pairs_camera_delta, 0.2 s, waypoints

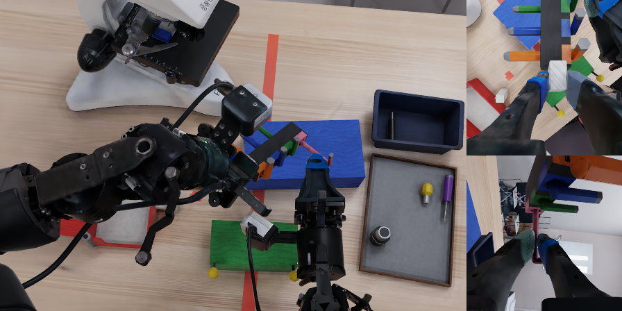R 110 7 755, 1 -91 42, -8 -42 -91, 5. L 11 17 703, 41 6 91, 71 60 -36, 14. Camera 890, 0 -35 -94

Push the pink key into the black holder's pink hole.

R: position x=-4 y=-6 z=+3 rotation rx=-0.2 ry=+0.4 rz=+0.3 grip=-5 | L: position x=+1 y=+1 z=+0 rotation rx=-0.4 ry=+0.6 rz=+0.6 grip=-14
